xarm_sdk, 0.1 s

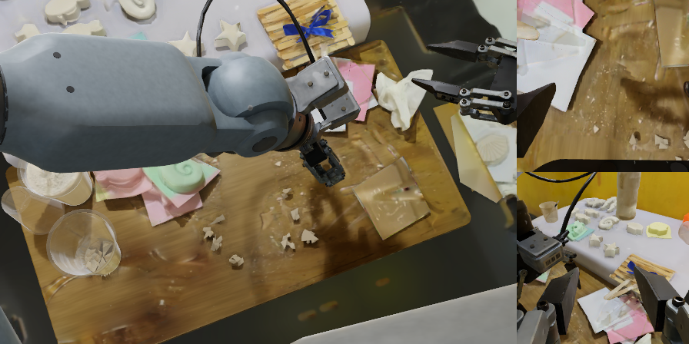R 388 -221 257, 60 72 -34, 77 -64 0, 49. L 376 -107 91, 10 -41 -91, -97 -23 -1, 101. Camera 108 56 920, 28 -7 -96, -23 -97 0
right.set_servo_cartesian([388.2, -220.7, 257.1, 179.8, -70.0, 50.6])
right.set_gripper_position(410)
left.set_servo_cartesian([376.1, -106.6, 90.6, -179.5, -24.9, -77.0])
left.set_gripper_position(845)

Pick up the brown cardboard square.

right.set_servo_cartesian([388.2, -220.7, 257.1, 180.0, -70.0, 50.4])
right.set_gripper_position(415)
left.set_servo_cartesian([344.8, -129.0, 81.0, -179.6, -25.4, -76.0])
left.set_gripper_position(850)
